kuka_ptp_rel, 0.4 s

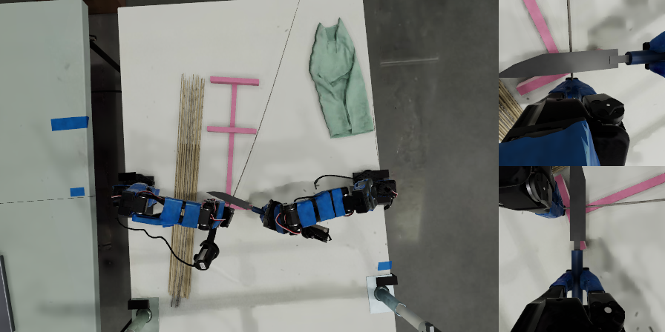R joints -8 35 -48 87 -122, -52 -28 91, -5 28 -96, 91 -39 -16, 15. L joints 11 10 -1 67 -9, -57 66 71, -5 -25 -97, -41 -88 25, 2. Camera 27 24 809, 6 -1 -100, -2 -100 1

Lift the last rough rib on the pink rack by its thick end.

R: PTP_REL {A1 -4.31, A2 -0.27, A3 7.37, A4 -8.01, A5 -4.84}
R: GRIP(0.0)
L: GRIP(0.0)
